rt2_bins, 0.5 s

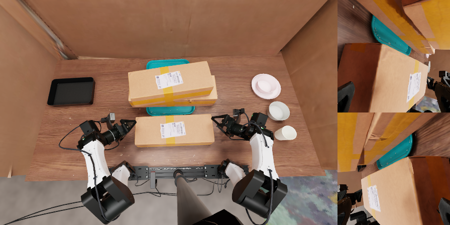R 239 -210 146, 48 71 -51, -15 -50 -85, 94. L 228 229 149, 54 -67 -51, 16 -51 85, 94. Camera 30 35 900, 33 0 -94, -2 -100 -1

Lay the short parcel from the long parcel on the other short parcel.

0 179 123 190 132 97 142 1 157 145 191 126 98 131 0
